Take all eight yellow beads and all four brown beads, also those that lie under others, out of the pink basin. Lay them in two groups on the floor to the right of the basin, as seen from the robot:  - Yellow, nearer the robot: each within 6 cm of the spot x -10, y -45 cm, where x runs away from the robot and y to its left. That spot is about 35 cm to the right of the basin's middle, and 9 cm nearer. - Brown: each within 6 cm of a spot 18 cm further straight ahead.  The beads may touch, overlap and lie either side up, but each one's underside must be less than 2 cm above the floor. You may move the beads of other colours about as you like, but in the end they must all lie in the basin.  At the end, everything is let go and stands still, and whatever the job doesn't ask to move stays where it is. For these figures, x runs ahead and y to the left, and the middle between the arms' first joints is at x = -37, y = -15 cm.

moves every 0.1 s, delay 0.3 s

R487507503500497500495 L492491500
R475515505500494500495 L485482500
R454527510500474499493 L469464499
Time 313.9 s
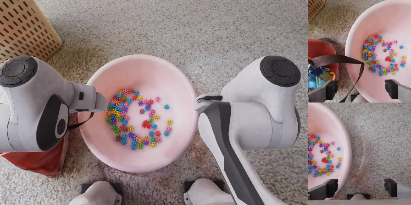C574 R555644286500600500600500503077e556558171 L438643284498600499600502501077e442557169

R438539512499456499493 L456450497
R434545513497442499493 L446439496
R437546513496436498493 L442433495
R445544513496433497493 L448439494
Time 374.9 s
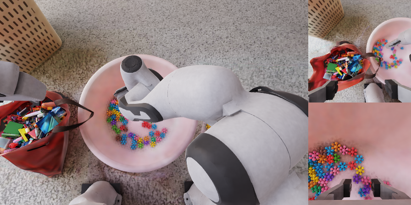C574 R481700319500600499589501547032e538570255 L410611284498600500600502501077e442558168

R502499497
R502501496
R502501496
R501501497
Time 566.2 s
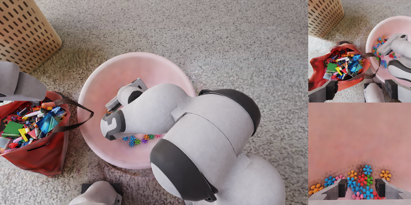C574 R460702320465585539574500567042e522579257 L410611284498600500600502501077e442558168

R499504504
R499503504
R498503503
R497503503
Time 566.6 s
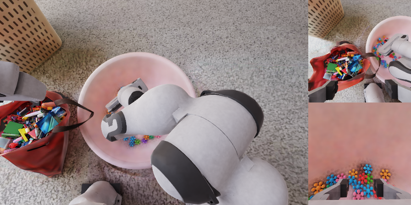C574 R461702320465585539574500568041e523578257 L410611284498600500600502501077e442558168

R496503502
R496503502
R496503502
R497502502
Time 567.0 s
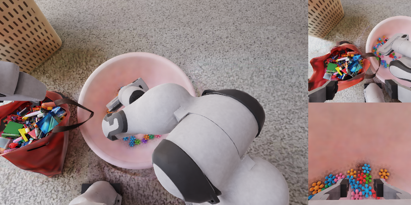C574 R461702320465586538574500567041e523578257 L410611284498600500600502501077e442558168

R499501502
hold
hold
hold
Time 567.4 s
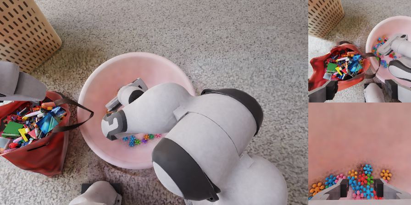C574 R460703320465585538574501567041e523579258 L410611284498600500600502501077e442558168

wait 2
R495507507499497498495
R489515513496494496495
R487522516496494496493
R486527517498496497500
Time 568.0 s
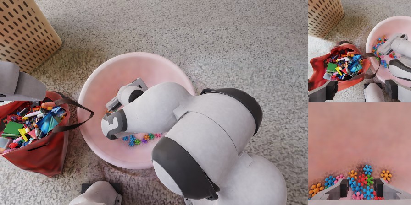C574 R460703321464585538574501568039e523580258 L410611284498600500600502501077e442558168

R489526512500498498500
R491525506
R494520503
R495515503
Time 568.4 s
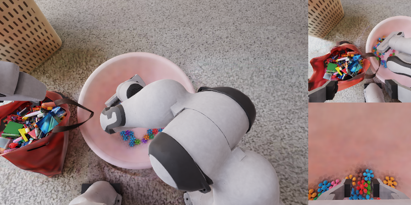C574 R457708325465587534571502570030e521583261 L410611284498600500600502501077e442558168

R497509503
R497507502
R498504502
R498503501
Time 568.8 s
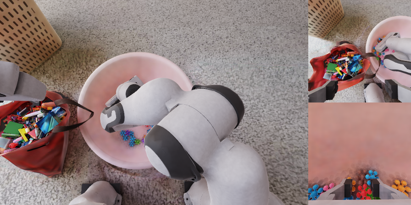C574 R457714325465588532571502571030e520588263 L410611284498600500600502501077e442558168

R498503501
R498503501
R498503501
R498503501
R498503501
R499503500
R499504500
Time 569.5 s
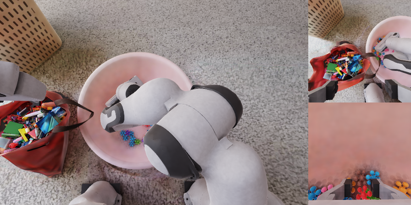C574 R456714326465588533571502571030e519588264 L410611284498600500600502501077e442558168

R500504499
R500504499
R500504499
R500504499
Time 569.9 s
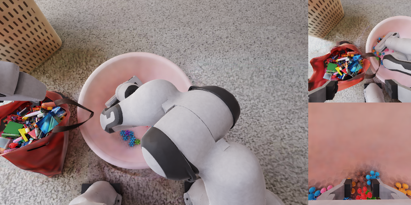C574 R456714326465587534570500571030e518589263 L410611284498600500600502501077e442558168

R501504500499501500506
R502504501499502499506
R503505501499503499510
R503506500499504500507
R503506500498506500510
R504507499498507501507
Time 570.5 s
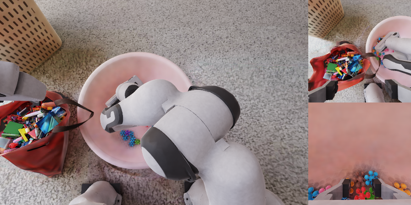C574 R456714327466587535570499571037e518589263 L410611284498600500600502501077e442558168

R504507499498509501512
R504507498498509501508
R504507497498508500517
R502507495498507500513
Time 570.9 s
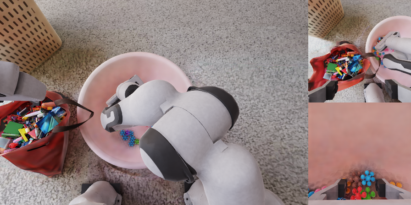C574 R457714328467587536572498570048e517589262 L410611284498600500600502501077e442558168

R502507494497506500519
R501507491496505501511
R501508491496505501508
R500508490496504501500
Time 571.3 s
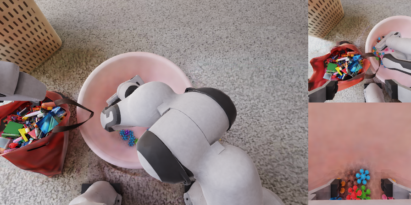C574 R458714329469587539575497566068e516589262 L410611284498600500600502501077e442558168

R503499487496504501500
R506490483496504501500
R506479479498501502500
R505468475499499503500
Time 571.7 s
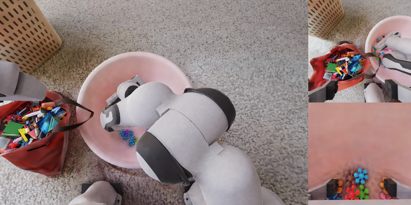C574 R459714329469587539576498565076e516589261 L410611284498600500600502501077e442558168

R506462475500498504495
R510459478500498503495
R513465484500498502493
R514473487500499501493
R513480489499499500493
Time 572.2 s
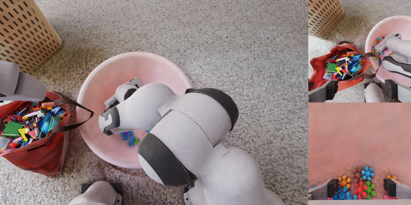C574 R457710325467586539575499566071e517587260 L410611284498600500600502501077e442558168

R511484490499499500493
R510485491499499500495
R510485491499500500493
R510486492499500500496
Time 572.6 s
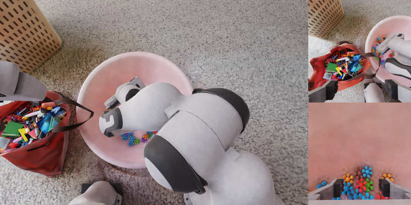C574 R458706324465585539575500567057e520582259 L410611284498600500600502501077e442558168

R508488493500500500493
R505493495
R501497497
R499501499499500500495
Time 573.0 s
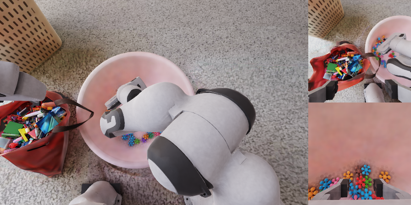C574 R460704323465585539575500567039e521581258 L410611284498600500600502501077e442558168

R498503501499500500495
R497504502
R497504502
R497503503
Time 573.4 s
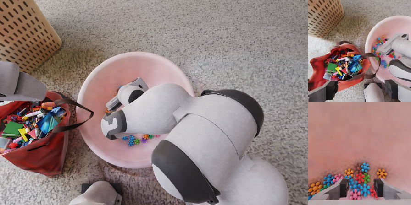C574 R461702321465585539574500567041e523578257 L410611284498600500600502501077e442558168

R497503503
R497502503
R497502504
R498502504
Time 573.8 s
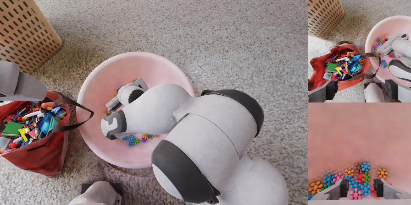C574 R461702321465586538574500567041e523578257 L410611284498600500600502501077e442558168

R498502503
R499503502
R499503501
R499503500
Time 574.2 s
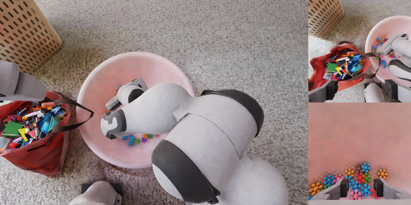C574 R461702321465586538574500567041e523578257 L410611284498600500600502501077e442558168

hold
hold
hold
hold
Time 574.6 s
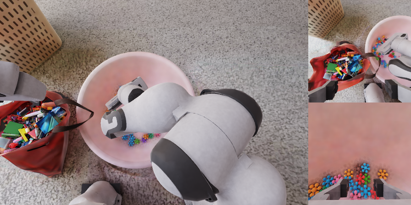C574 R460703322465586538574500567041e523579257 L410611284498600500600502501077e442558168

hold
hold
hold
hold
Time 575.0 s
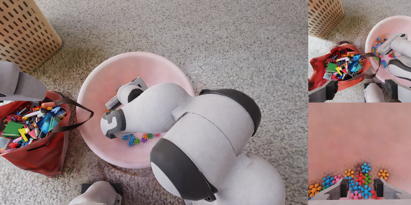C574 R460703322465586538574500567041e522579257 L410611284498600500600502501077e442558168

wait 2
R491500506507499507495
R481502512514497513495
R477512516514497513493
R479524519509498511493
R483528521504500507493
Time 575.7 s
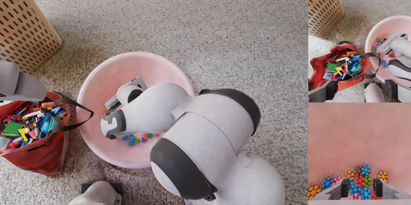C574 R457701323461581543573499568031e523582260 L410611284498600500600502501077e442558168

R484523521502500504493
R487515517501500503493
R490508514501500502493
R492504510501499501495e495509503
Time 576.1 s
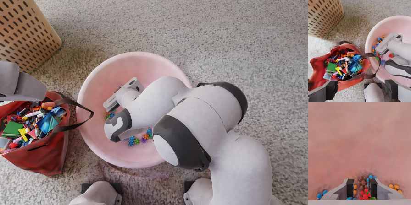C574 R453707326454575548572499569022e523591267 L410611284498600500600502501077e442558168

R494503507501499500493e495506501
R496502505
R497502504
R497501504500500500495
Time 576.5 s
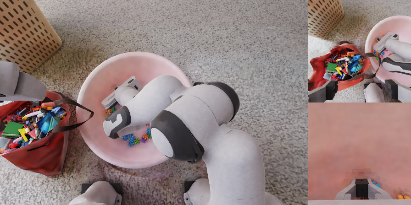C574 R451710329453573549572500569000e522596270 L410611284498600500600502501077e442558168

R498502504500500500495
R499502503
R499502502
hold
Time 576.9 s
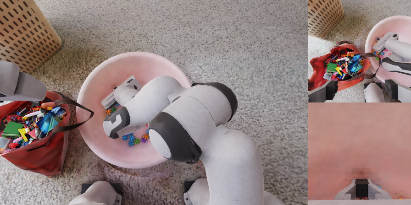C574 R450710329453573549572500569000e521596270 L410611284498600500600502501077e442558168

hold
hold
hold
hold
